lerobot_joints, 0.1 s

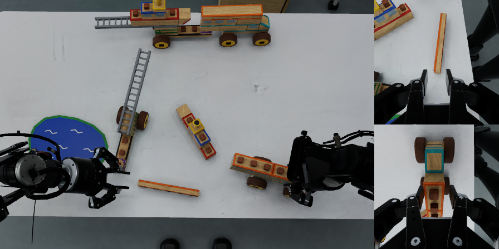R joints 99 -56 -35 111 -112 33 21, 276 -224 120, 6 23 -97, -96 27 0, 46. L joints -85 56 30 -103 -52 -1 30, 270 172 106, 1 -59 -81, -100 6 -6, 31. Camera 166 21 1005, 26 0 -97, -1 -100 0
{"right_j1.pos": 99.1, "right_j2.pos": -55.6, "right_j3.pos": -34.5, "right_j4.pos": 111.3, "right_j5.pos": -111.7, "right_j6.pos": 33.0, "right_j7.pos": 20.9, "right_grip.pos": 52, "left_j1.pos": -85.1, "left_j2.pos": 55.6, "left_j3.pos": 30.2, "left_j4.pos": -102.7, "left_j5.pos": -51.9, "left_j6.pos": -1.5, "left_j7.pos": 30.1, "left_grip.pos": 35}

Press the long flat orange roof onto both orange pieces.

{"right_j1.pos": 103.4, "right_j2.pos": -59.1, "right_j3.pos": -34.6, "right_j4.pos": 112.9, "right_j5.pos": -112.7, "right_j6.pos": 34.5, "right_j7.pos": 24.5, "right_grip.pos": 53, "left_j1.pos": -85.6, "left_j2.pos": 48.2, "left_j3.pos": 29.9, "left_j4.pos": -100.1, "left_j5.pos": -52.3, "left_j6.pos": 2.5, "left_j7.pos": 30.7, "left_grip.pos": 34}
